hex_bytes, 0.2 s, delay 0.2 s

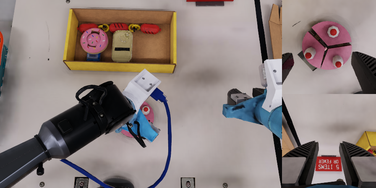R 237 545 152, -4 84 54, -100 0 -7, 38. L -32 609 115, 9 99 14, 77 2 -64, 94. Camera 834, -1 96 27, 100 1 0

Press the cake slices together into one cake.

8008008008008008009B884A80A80B87686856C000
